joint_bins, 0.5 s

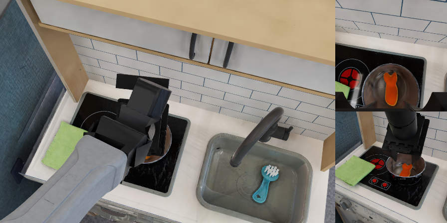R joints -9 98 66 -29 -11 -17, 378 -41 140, 52 11 -85, 19 -98 -2, 46. Camera 159 -163 823, 40 12 -91, 29 -96 0

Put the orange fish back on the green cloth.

129 146 129 137 131 124 176
